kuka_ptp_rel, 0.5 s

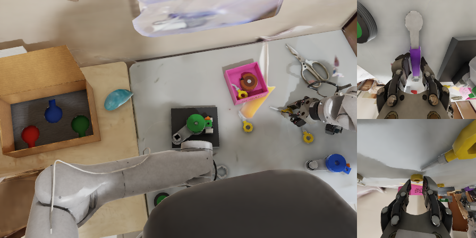R joints -54 -31 32 -68 128 38 -17, 405 -359 9, 27 40 -88, -83 56 0, 29. L joints 27 -84 15 -78 -139 14 68, 269 -11 8, 1 5 -100, 99 -16 0, 23. Camera 183 36 1088, 23 -4 -97, -16 -99 0

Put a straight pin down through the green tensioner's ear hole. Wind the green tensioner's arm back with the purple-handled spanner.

R: PTP_REL {A1 -0.04, A2 3.37, A3 0.85, A4 -5.15, A5 3.54, A6 -0.34, A7 -3.49}
R: GRIP(0.0)
L: PTP_REL {A1 -1.72, A2 1.60, A3 -1.23, A4 -4.55, A5 -1.68, A6 -0.77, A7 3.05}
L: GRIP(0.0)
